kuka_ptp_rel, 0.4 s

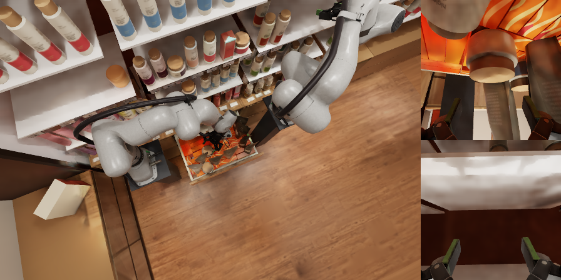R joints -55 -75 -17 -173 41 122 102, 246 -680 393, 85 0 -53, -1 100 -1, 91. L joints -87 73 0 -88 -17 119 -7, -44 59 -242, -30 63 -71, -90 -43 -1, 90. Camera -318 148 1120, 23 -9 -97, -38 -92 -1

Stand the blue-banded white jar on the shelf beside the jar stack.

L: PTP_REL {A1 -0.03, A2 -0.04, A3 0.07, A4 -0.08, A5 -0.05, A6 0.04, A7 0.09}
L: GRIP(90.5)
